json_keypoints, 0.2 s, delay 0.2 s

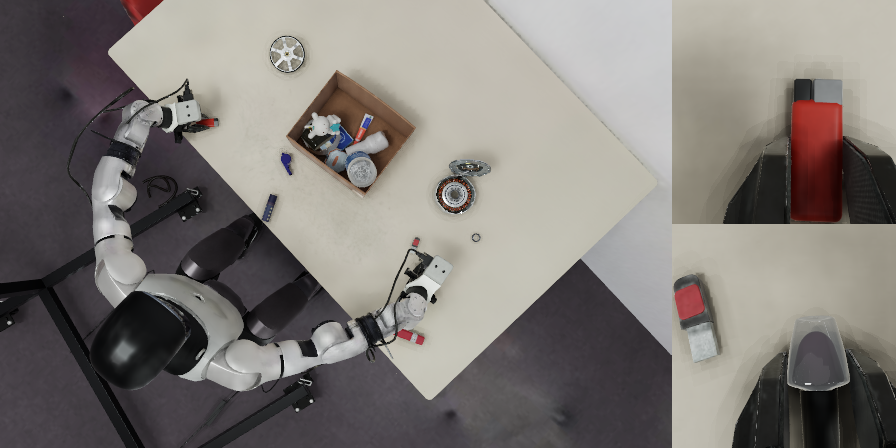R 386 -357 11, 66 2 -75, 4 -100 1, 26. L 344 289 12, 43 -44 -79, -72 -69 -1, 20. Camera 295 -150 1186, 4 3 -100, 60 -80 0
{"right": {"points": [306.1, -360.0, 101.1, 384.7, -333.9, 11.2, 386.7, -380.3, 11.5]}, "left": {"points": [292.5, 342.3, 105.8, 330.1, 275.6, 11.4, 358.7, 302.8, 11.8]}}

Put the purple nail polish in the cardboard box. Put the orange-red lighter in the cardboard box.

{"right": {"points": [305.7, -360.6, 106.7, 384.8, -346.8, 17.0, 385.7, -367.2, 17.0]}, "left": {"points": [299.4, 334.7, 112.3, 342.8, 272.7, 18.6, 357.3, 286.5, 18.3]}}
